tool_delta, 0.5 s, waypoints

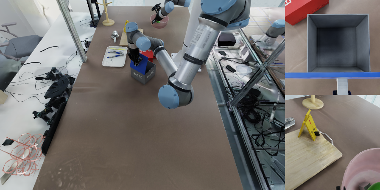R 106 816 1520, -41 74 54, 68 -14 72, 5. L -56 795 872, 4 100 5, 77 0 -63, 15. Camera 1005, 0 81 58, 100 0 0

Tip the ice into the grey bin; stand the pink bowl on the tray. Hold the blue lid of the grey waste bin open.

R500500500500500500495 L484499502500518500485
